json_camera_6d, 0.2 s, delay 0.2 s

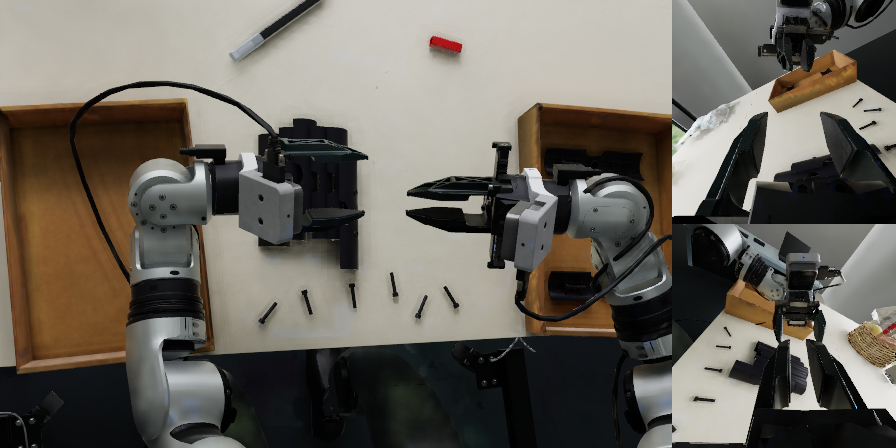R 75 -18 740, -100 -3 0, 3 -92 -39, 15. L 16 -35 760, 97 -3 22, -5 94 33, 50. Camera 847, 21 -13 -97
{"right": {"position": [0.075, -0.018, 0.740], "rotation": [-0.006, 0.391, -0.920, 0.026, -0.920, -0.391], "gripper": 0.015}, "left": {"position": [0.016, -0.035, 0.760], "rotation": [0.221, 0.337, -0.915, -0.050, 0.941, 0.334], "gripper": 0.050}}

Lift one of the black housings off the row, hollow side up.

{"right": {"position": [0.073, -0.014, 0.765], "rotation": [-0.136, 0.722, -0.678, -0.117, -0.692, -0.713], "gripper": 0.039}, "left": {"position": [0.016, -0.035, 0.760], "rotation": [0.221, 0.336, -0.916, -0.050, 0.941, 0.334], "gripper": 0.050}}
